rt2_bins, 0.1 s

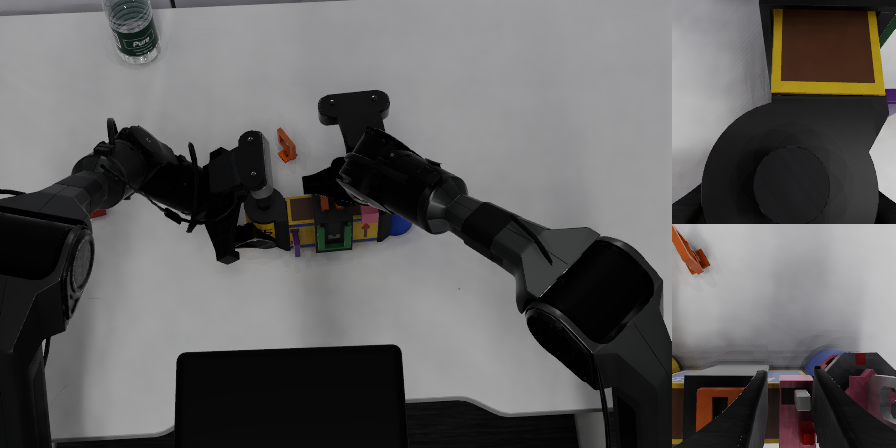R 380 -43 105, 45 3 -89, 7 -100 1, 23. L 370 79 28, 4 -61 -79, -100 -6 -1, 49. Camera -193 17 1144, 45 -2 -89, -5 -100 0

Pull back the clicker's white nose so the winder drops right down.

0 128 128 128 128 128 128 194 128 128 128 128 128 128 161
